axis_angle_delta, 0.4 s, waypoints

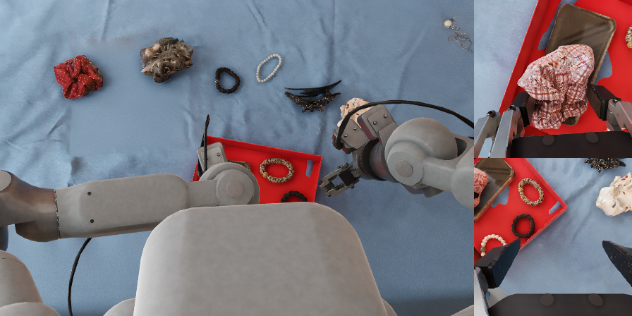R 395 -194 129, 25 18 -95, 57 -82 0, 100. L 359 31 37, 20 5 -98, 24 -97 -1, 58. Camera -36 14 1327, 36 -1 -93, -4 -100 0

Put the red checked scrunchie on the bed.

right position: 0.0 0.0 0.0; rotation: 0.68 0.51 0.53 0.6
left position: 0.4 -0.2 5.4; rotation: -0.79 -0.45 0.42 0.3; gripper: 1.7
